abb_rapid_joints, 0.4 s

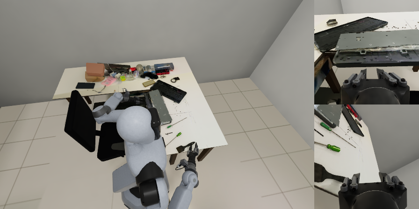R joints -62 52 -7 118 -29 0 -24, 396 58 115, 52 80 -28, 58 -10 81, 52. L joints 124 -64 -88 -72 -40 -11 57, 83 684 23, 84 2 -54, 2 -100 -2, 28. Camera 6 -276 1192, 15 60 -79, 97 -24 0
T_ROB_R: MoveAbsJ [-62.2,51.5,-7.0,118.4,-29.3,0.4,-24.3], vmax, fine, tool0;
T_ROB_R: g_MoveTo 51.5;
T_ROB_L: MoveAbsJ [123.6,-63.8,-87.8,-72.5,-39.6,-10.8,56.9], vmax, fine, tool0;
T_ROB_L: g_MoveTo 27.6;

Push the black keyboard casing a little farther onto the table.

T_ROB_R: MoveAbsJ [-57.8,55.2,-14.5,115.9,-39.0,4.7,-25.6], vmax, fine, tool0;
T_ROB_R: g_MoveTo 46.1;
T_ROB_L: MoveAbsJ [121.2,-62.4,-86.2,-72.8,-38.4,-9.7,54.1], vmax, fine, tool0;
T_ROB_L: g_MoveTo 26.6;
